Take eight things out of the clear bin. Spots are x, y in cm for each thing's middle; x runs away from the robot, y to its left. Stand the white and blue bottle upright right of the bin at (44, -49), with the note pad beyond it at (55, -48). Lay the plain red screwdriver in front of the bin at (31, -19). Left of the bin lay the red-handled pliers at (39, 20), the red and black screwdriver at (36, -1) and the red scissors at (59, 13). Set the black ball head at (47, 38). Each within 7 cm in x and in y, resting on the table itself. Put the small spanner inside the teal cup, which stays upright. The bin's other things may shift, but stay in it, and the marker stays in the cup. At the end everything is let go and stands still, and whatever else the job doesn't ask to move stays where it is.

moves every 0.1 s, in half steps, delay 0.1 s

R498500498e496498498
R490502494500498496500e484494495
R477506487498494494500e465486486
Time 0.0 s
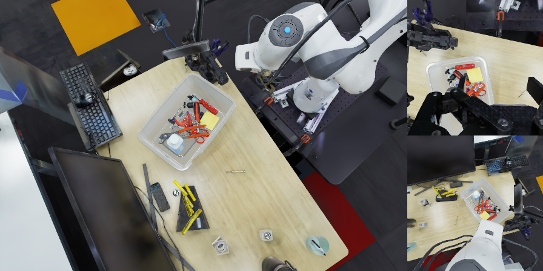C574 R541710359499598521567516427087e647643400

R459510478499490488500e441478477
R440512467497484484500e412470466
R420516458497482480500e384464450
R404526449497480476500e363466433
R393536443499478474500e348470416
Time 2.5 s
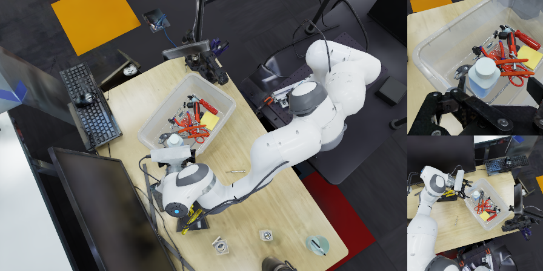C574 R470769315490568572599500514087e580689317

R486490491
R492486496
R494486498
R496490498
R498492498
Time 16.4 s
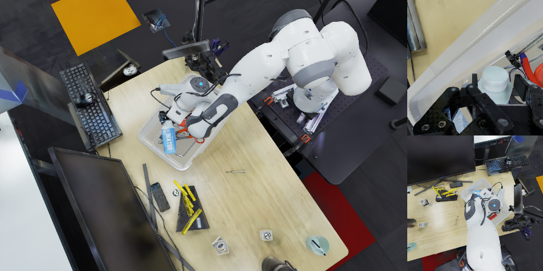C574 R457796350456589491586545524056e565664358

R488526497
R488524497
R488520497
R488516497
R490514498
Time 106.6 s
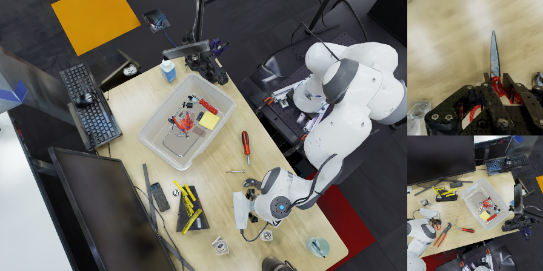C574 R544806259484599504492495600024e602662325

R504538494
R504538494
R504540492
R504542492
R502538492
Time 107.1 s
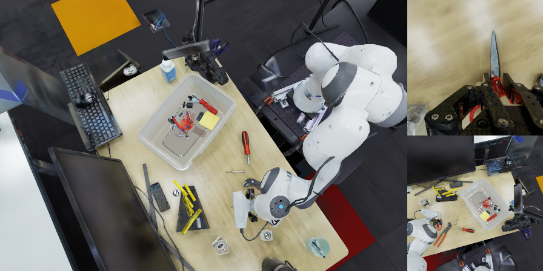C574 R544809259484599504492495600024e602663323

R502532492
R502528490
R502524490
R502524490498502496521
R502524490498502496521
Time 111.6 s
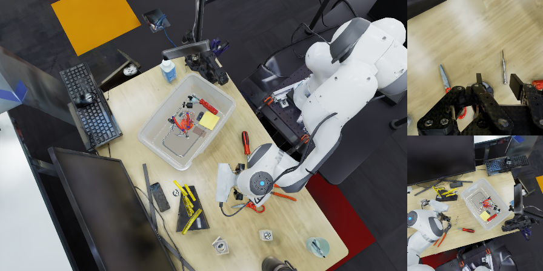C574 R528782285490599513511488599049e602648343

R448454580510518504500
R446456579510518504500
R444456581510518506500
R444458581510518506500
R446458581510520506500
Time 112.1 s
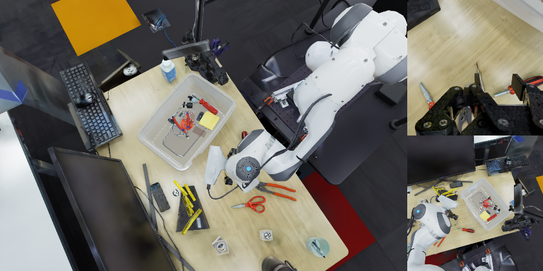C574 R520776299493598519521483596050e602645350

R446462583510520504500
R446464585510520504500
R444468587512520505500
R442472587514518505500
R442476587514518505500
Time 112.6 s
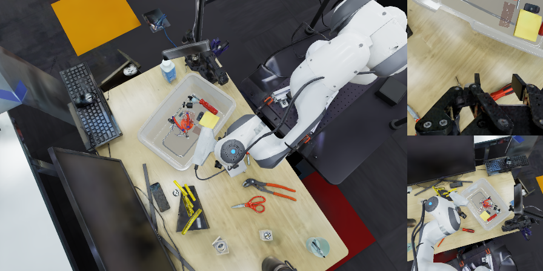C574 R515772313497597523531479593050e600644354

R440480587514518505500
R438484589514518505505
R437488591516518505505
R437498591518518505505
R437506591518518503500
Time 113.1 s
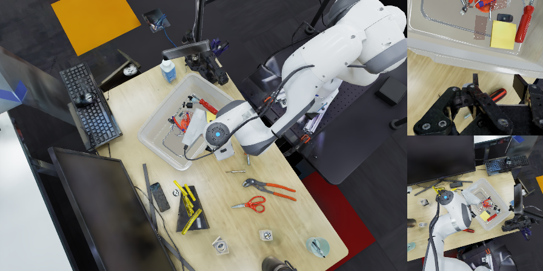C574 R509771330502596527541474588054e598644357

R437518591520516503500
R437526591520516501500
R440534589520516501500
R442540587520514499500
R444546581518514499500
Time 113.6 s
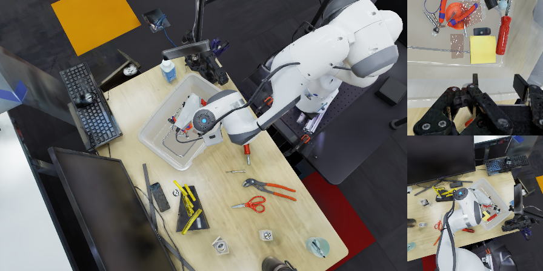C574 R505775346508594533550468580055e594646355

R446552577516514497500
R450558574514514497500
R453560568514512499500
R453548550512508501500
R456544540510506502500
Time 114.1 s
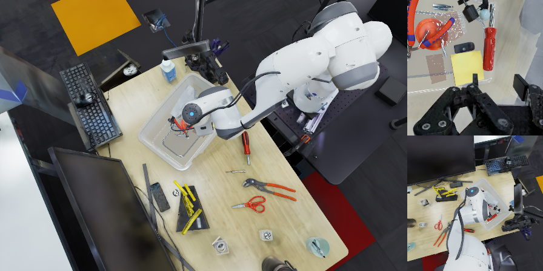C574 R502784361516591538555460573055e586651350

R458538530508506502500
R461534528508504502500
R461530526508504502500
R461528522506502502500
R461522514506500504500
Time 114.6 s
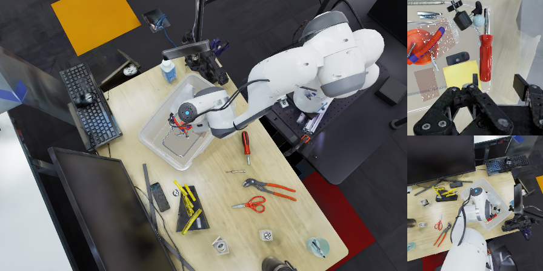C574 R502790366519589541558456569055e582655347

R463520512504500504500
R463520512
R465522512504502502500
R465524514
R465522512
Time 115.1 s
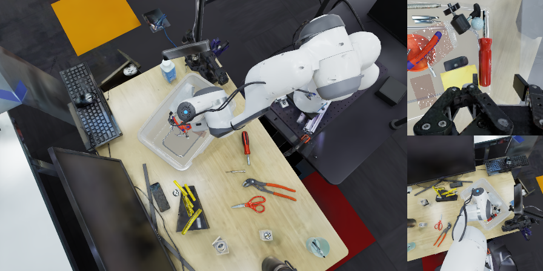C574 R501792369520589541558455568055e580657346

R465518510
R466514506
R466512502
R466510500
R466510500
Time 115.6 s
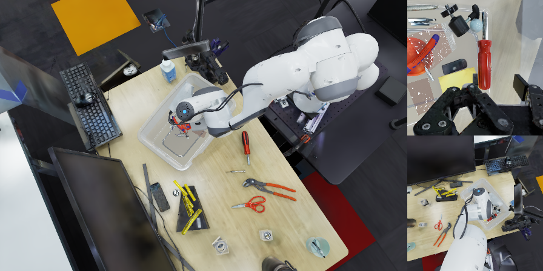C574 R500794370520589542559455567055e578659345

R470510503
R480508503
R490506504
hold
hold
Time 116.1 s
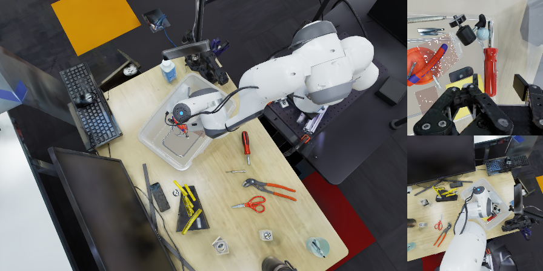C574 R496795370519588543559455567055e576661344

R504494498
R504494498
R504494498
R504494498
R504494498
R504494498
R504494498
R504496498
R506498500
R506498500
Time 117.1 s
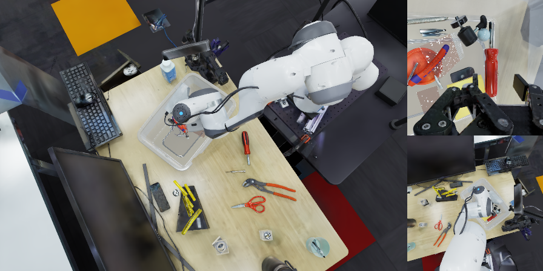C574 R496795370519589543559455567055e576661344

R508500502
R508500502
R506500502
R504500500
hold
hold
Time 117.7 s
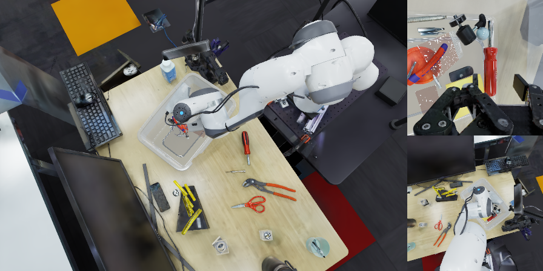C574 R497795370519589542559455567055e576661345

hold
R506516506502500500489
R511532513502500500489
R515552521502500500481
R513570527502498502490
R509580530502498502491
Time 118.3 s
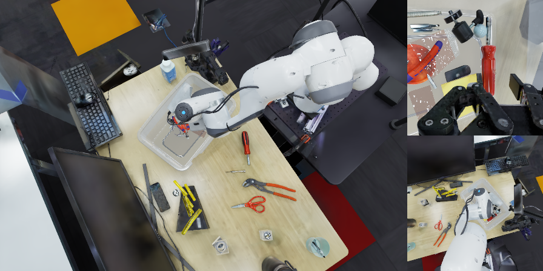C574 R499798371520588543559455567040e576661344

R506584534
R501576530
R497564526
R491546518
R490530509
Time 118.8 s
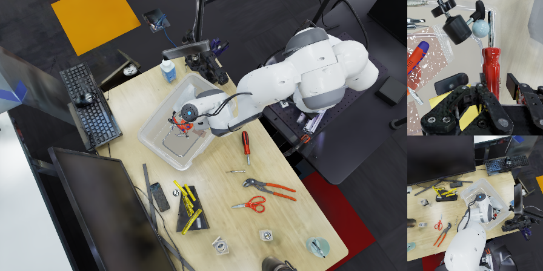C574 R502808376519588544559454567035e573665343

R488520505
R488516503
R488516503
R488516503
R488516503
R490514504
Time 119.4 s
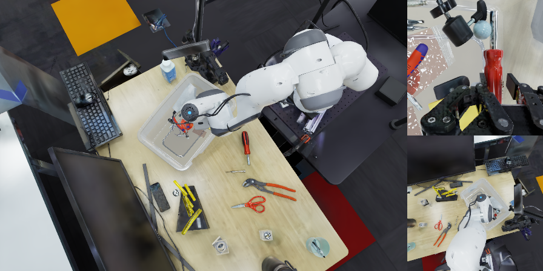C574 R502810377519588543559455567035e572666342

R490510502
R492504500
R496504500500500500465
R498504500500500500465
R498502500500500500466
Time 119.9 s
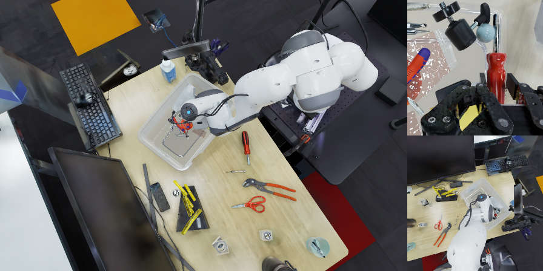C574 R501811377518588543559455567031e571667342

R498502500500500500473
R498502500500500500473
R498502500500500500473
hold
hold
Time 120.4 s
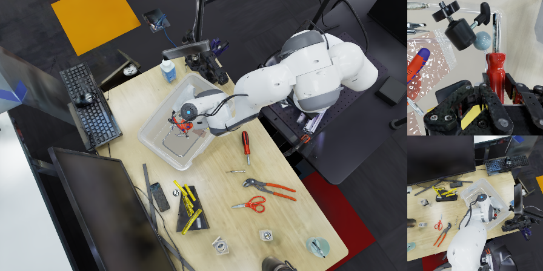C574 R501811377519588543559455567027e571667342

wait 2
R498488496
R496474492
R493448484
R495424478
R496394466
R498368458
R502350450
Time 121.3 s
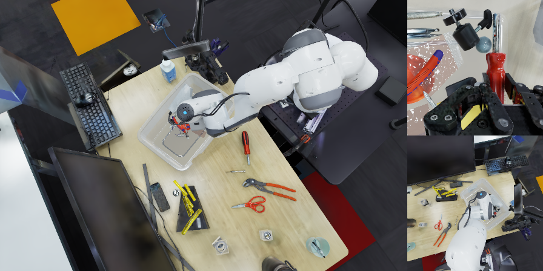C574 R497804373519589542559456568027e573664343

R505340448
R508348454
R508360460
R511390475506502500490
R513416487508502500490
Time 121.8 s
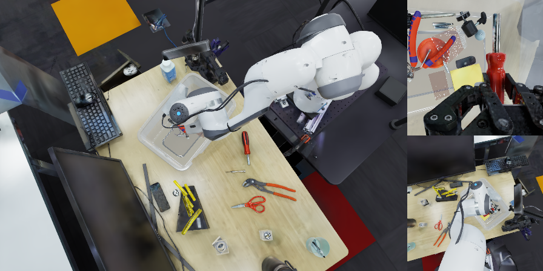C574 R495781361519590540558457570027e581656347

R514444501510502502490
R513460511510502502490
R515470515510502502490
R517470515508502500490
R517470515508502500490
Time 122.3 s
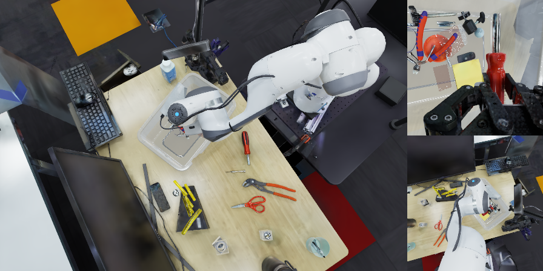C574 R495778360519590540558457570027e583654348

R517470515508502500490
R514474509506502502490
R512482503
R512490501
R510500502
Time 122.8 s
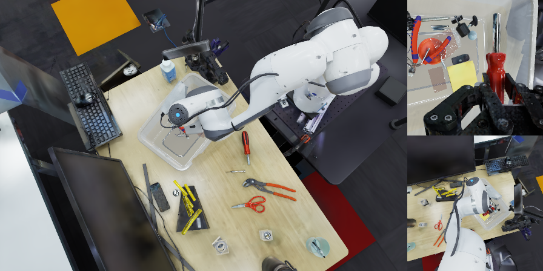C574 R496774361518588543559455567027e585653349

R508504502
R502504502
R498504500
R494502500
R494502500
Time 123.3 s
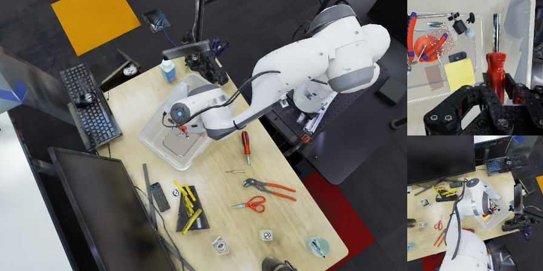C574 R497774362519588543558454567027e585652349

R494502498
R494502500
R496502500
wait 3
R504494494
R511486489500500502490
R535472480500500504490
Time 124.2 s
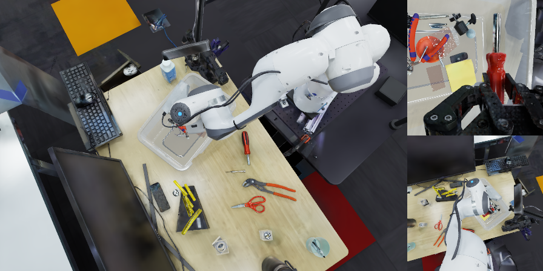C574 R497774361518588543559455567027e586652350

R558458471498500508490
R585454476496502508490
R603456483492502506490
R612466498490502505490
R616474510488504503490
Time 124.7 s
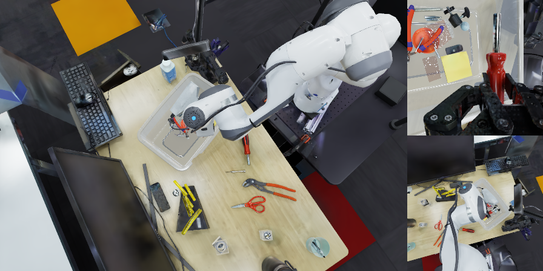C574 R506768358514588545561457566027e594646356

R615484516488504503490
R613490520488504503490
R609496519488504503490
R607498519486504503490
R605502519486504503490
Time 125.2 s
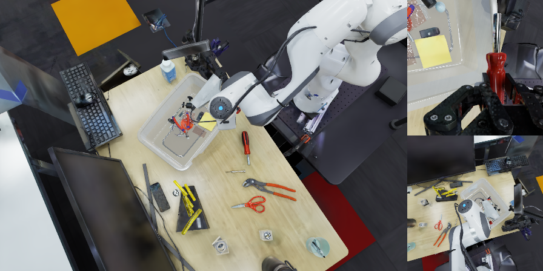C574 R525766363513590542563459566027e605639376

R603506519486504505490
R597516519486504505490
R593524519486504507490
R581542516486504507490
R570554511486504509490
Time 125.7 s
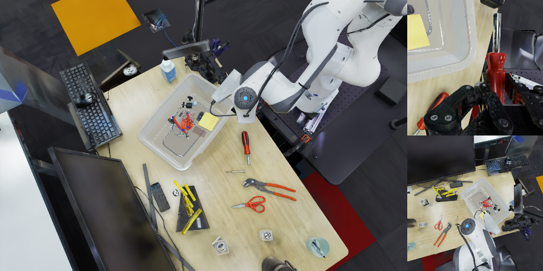C574 R543771367513592537565464567027e614638393

R546570504486504509490
R528578499488502509490
R506584494490502507490e457496448
R490592498494502506490e432496411
R480596499496502506490
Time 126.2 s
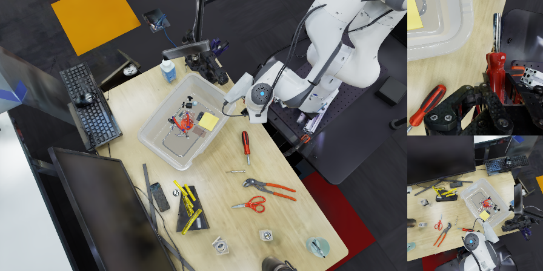C574 R551786365507597525567477570027e614638393

R472598499
R476574505504500502490
R476568507506500502490
R474560507
R472554507502498502490
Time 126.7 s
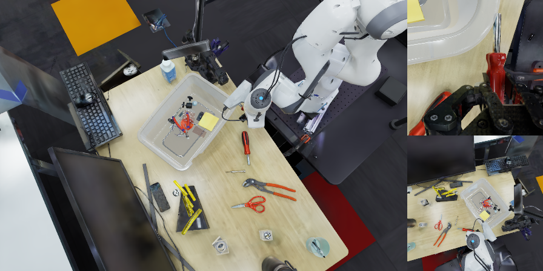C574 R550799363504597522569481570027e604639376

R474548507
R476542507
R478536507
R478532509
R479528511
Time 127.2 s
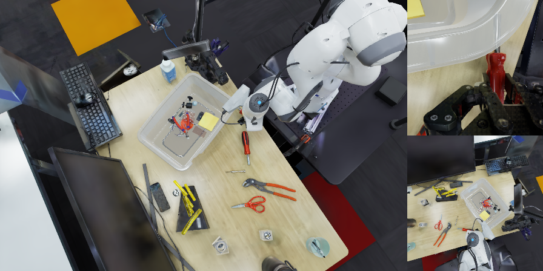C574 R549807362503597522568482571027e598643361

R479526513
R481526511
R481524511
R484518509
R484514509
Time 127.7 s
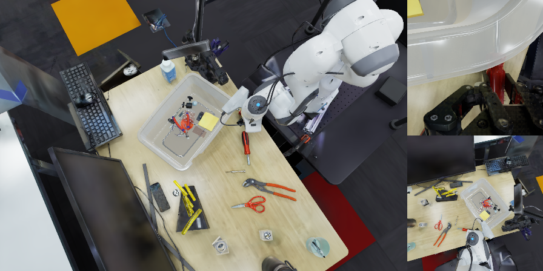C574 R549810362503597523568481571027e595645356

R484510509
R484508507
R484506507500502500516
R486506509500502500516
R488506509500500500516
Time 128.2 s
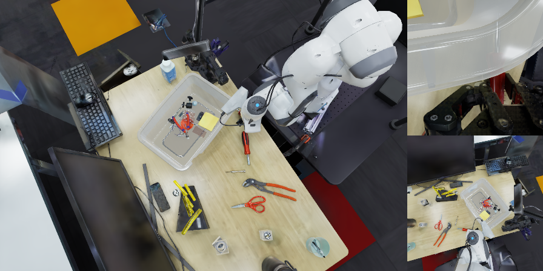C574 R548811363503597523568481571029e594646355

R492506508502500500511
R496504504
hold
hold
R502500496
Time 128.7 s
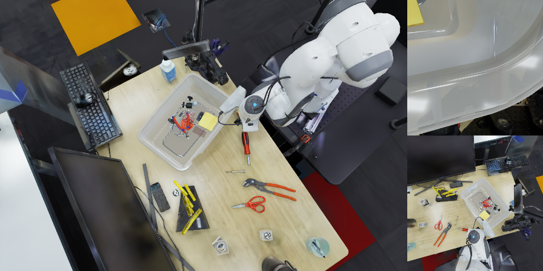C574 R546812364503597523568481571043e592647354

R502498496
R502498496
R502498498
R502498498
R502498498
R502498498
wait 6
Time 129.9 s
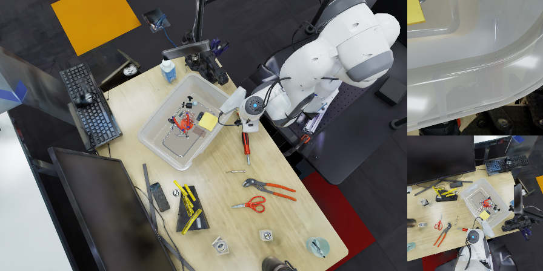C574 R546812364503597524568481571043e593647354

hold
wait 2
R502490496
R502482496
R499456486
R495430478496498498500
